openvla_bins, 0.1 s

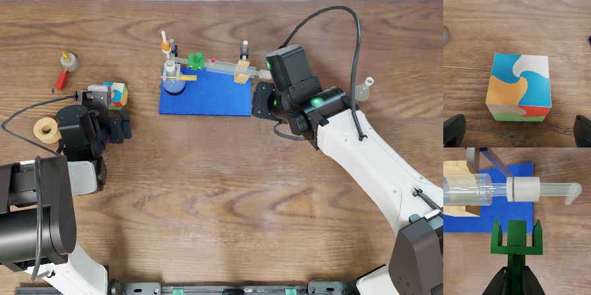R 91 -98 819, -24 -19 95, 95 14 27, 11. L -262 -90 927, 3 -62 79, 100 4 0, 78. Camera 906, 1 -32 -95

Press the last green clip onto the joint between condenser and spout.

128 128 128 128 128 128 0 128 128 128 128 128 128 216
